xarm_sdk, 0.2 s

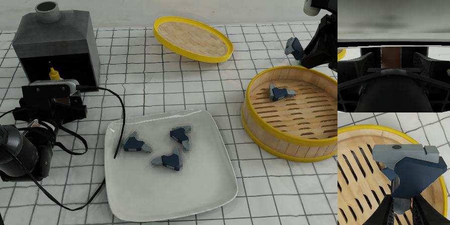R 472 -208 150, 29 34 -89, 93 -33 17, 15. L 509 302 39, 98 1 -22, -1 100 0, 74. Camera -4 67 527, 68 -1 -74, -3 -100 -1
right.set_servo_cartesian([472.3, -207.8, 149.6, 169.0, -24.4, 75.2])
right.set_gripper_position(130)
left.set_servo_cartesian([509.3, 302.4, 38.9, 179.3, 77.3, 179.8])
left.set_gripper_position(627)

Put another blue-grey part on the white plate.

right.set_servo_cartesian([473.1, -207.4, 151.7, 168.6, -24.7, 75.5])
right.set_gripper_position(0)
left.set_servo_cartesian([509.3, 302.5, 38.8, 179.2, 77.3, 179.7])
left.set_gripper_position(633)
